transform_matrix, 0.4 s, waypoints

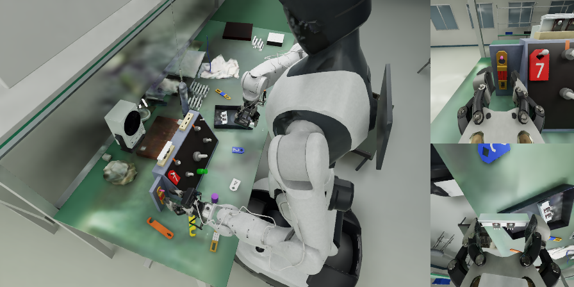R 250 -207 96, 2 7 -100, 99 -11 1, 100. L 385 326 133, 99 7 12, 7 -100 0, 35. Camera 48 628 995, 26 -56 -79, -91 -41 0
right matrix: 0.108 0.994 0.017 0.250 0.992 -0.109 0.067 -0.207 0.069 0.010 -0.998 0.096; gripper: 0.100
left matrix: -0.125 0.069 0.990 0.385 -0.008 -0.998 0.068 0.326 0.992 0.001 0.125 0.133; gripper: 0.035

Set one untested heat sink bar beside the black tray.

right matrix: -0.150 0.989 -0.005 0.253 0.986 0.150 0.075 -0.178 0.075 0.006 -0.997 0.062; gripper: 0.059
left matrix: -0.125 0.069 0.990 0.385 -0.009 -0.998 0.069 0.326 0.992 0.000 0.126 0.133; gripper: 0.036
